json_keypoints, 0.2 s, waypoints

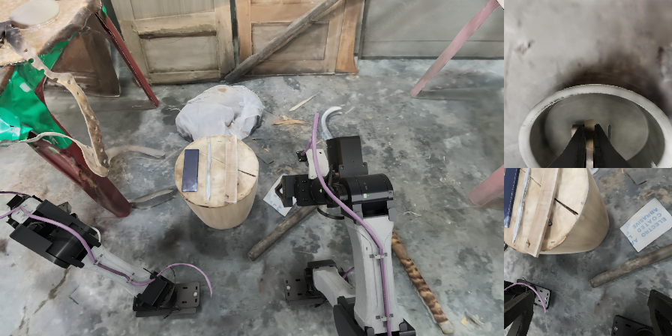R 175 -154 358, 44 42 -79, 19 -91 -38, 89. L 211 561 42, 4 5 -100, 42 -91 -2, 4. Camera -127 -43 968, 52 -1 -85, -6 -100 -2
{"right": {"points": [121.8, -204.9, 452.9, 164.6, -104.5, 378.9, 185.3, -203.4, 337.3]}, "left": {"points": [206.0, 555.9, 161.8, 215.9, 550.3, 41.7, 205.7, 572.4, 42.3]}}

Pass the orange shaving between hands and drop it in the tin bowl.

{"right": {"points": [121.8, -204.9, 452.9, 164.5, -104.4, 379.0, 185.3, -203.3, 337.3]}, "left": {"points": [204.2, 552.2, 138.8, 209.3, 543.8, 18.8, 200.8, 561.9, 18.8]}}
